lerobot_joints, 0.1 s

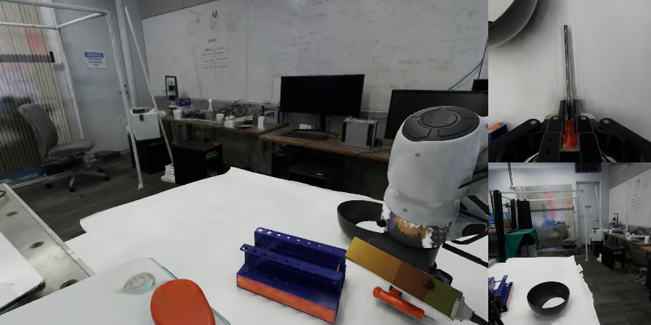R joints -35 6 47 -150 -45 146 140, 421 58 21, 9 -30 -95, -100 -3 -8, 12. Camera 317 522 407, 71 -63 -32, -67 -74 -3
{"j1.pos": -35.1, "j2.pos": 5.8, "j3.pos": 47.0, "j4.pos": -149.5, "j5.pos": -45.1, "j6.pos": 146.5, "j7.pos": 139.7, "grip.pos": 14}

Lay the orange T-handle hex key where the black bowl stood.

{"j1.pos": -35.1, "j2.pos": 5.8, "j3.pos": 47.0, "j4.pos": -149.5, "j5.pos": -45.1, "j6.pos": 146.5, "j7.pos": 139.7, "grip.pos": 36}
